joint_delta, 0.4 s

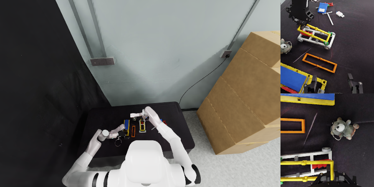R joints 56 5 -51 -56 -36 34 69, 566 -21 63, 27 19 -94, 96 -5 26, 8. L joints -17 59 34 -103 -28 22 -47, 393 141 96, 25 -73 -64, -95 -33 0, 71. Camera -58 14 1181, 67 -3 -74, -7 -100 -3

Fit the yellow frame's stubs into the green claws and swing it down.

R501501499501500500499539
